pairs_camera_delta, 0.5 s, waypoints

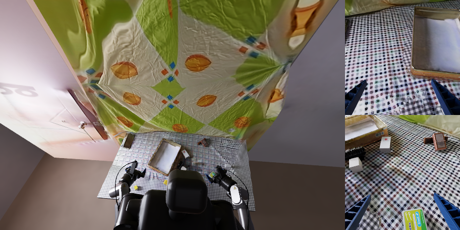R 324 466 1191, -41 -14 90, 86 -40 33, 101. L -274 436 1205, 26 -23 94, 95 23 -21, 101. Camera 1338, 1 -63 -78

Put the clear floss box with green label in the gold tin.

R: position x=+60 y=+52 z=+2 rotation rx=-10.6 ry=+1.5 rz=-9.2
